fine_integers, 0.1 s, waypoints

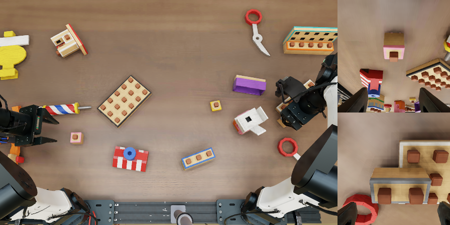R 279 -390 77, 0 0 -100, 62 -78 0, 81. L 218 315 109, 1 -51 -86, 100 2 0, 50. Camera 32 -2 896, 29 -1 -96, 0 -100 1
27941,-39019,7717,29642,10310,-88,8057,21810,31520,10945,18992,19287,-5246,5044

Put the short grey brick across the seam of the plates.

28232,-39062,5709,29542,10661,-44,9542,21814,31452,10881,18990,19297,-5339,5160
